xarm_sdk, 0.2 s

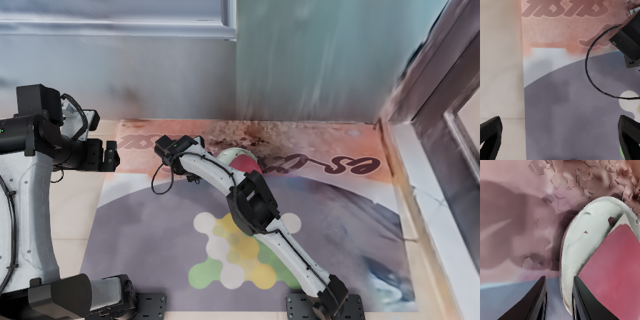R 419 62 41, 47 -37 -80, 14 -87 48, 23. L 268 306 304, 44 0 -90, 1 -100 0, 98. Camera -110 -25 861, 57 -1 -82, 0 -100 1
right.set_servo_cartesian([418.5, 61.6, 40.9, 149.1, -20.6, 21.4])
right.set_gripper_position(203)
left.set_servo_cartesian([268.2, 306.0, 303.6, 180.0, -26.3, 0.5])
left.set_gripper_position(850)

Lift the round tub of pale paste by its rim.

right.set_servo_cartesian([418.3, 52.8, 28.6, 147.8, -18.5, 22.8])
right.set_gripper_position(198)
left.set_servo_cartesian([268.2, 306.0, 303.7, 180.0, -26.3, 0.5])
